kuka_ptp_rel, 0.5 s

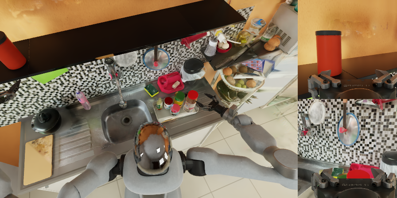R joints -39 -31 -27 116 97 25 -36, 430 -348 278, 77 61 -20, 62 -78 0, 89. L joints 22 62 16 -79 -124 22 64, 296 565 716, 97 -25 -2, -25 -97 0, 101. Camera -177 11 1243, 54 -1 -84, -5 -100 -2

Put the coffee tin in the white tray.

R: GRIP(89.1)
L: PTP_REL {A1 7.62, A2 -0.19, A3 -1.75, A4 8.52, A5 -4.10, A6 1.60, A7 -0.78}
